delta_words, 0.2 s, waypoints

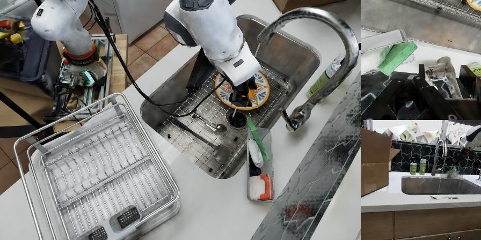R 198 555 364, 50 87 -4, 35 -15 93, 53. Camera 976, 0 89 46, 100 0 0

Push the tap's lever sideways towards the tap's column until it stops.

R right 34 down 2 near 21 tipnear 2 tipright 4 close 1
